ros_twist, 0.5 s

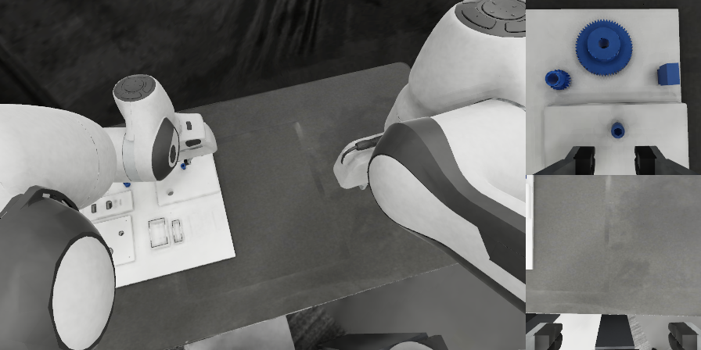R 325 -249 316, -4 -1 -100, -1 -100 1, 78. L 590 94 69, 1 -3 -100, -6 -100 3, 28. Camera 167 8 790, 41 -12 -90, -30 -95 -1

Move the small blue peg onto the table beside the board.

right_twist: {linear: {x: 0.000, y: 0.000, z: 0.000}, angular: {x: 0.00, y: 0.00, z: 0.00}}
right_gripper: {position: 0.078}
left_twist: {linear: {x: 0.004, y: -0.006, z: -0.021}, angular: {x: -0.01, y: 0.00, z: -0.01}}
left_gripper: {position: 0.028}
